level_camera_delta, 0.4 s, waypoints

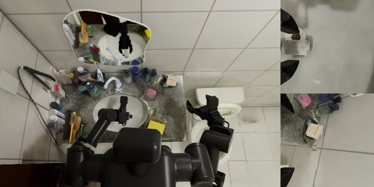R 310 1091 349, -22 59 77, 96 -1 28, 105. L -132 1423 316, 0 98 21, 100 2 -8, 58. Camera 1318, -1 94 33, 100 1 0

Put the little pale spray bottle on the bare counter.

L501518503501499501461
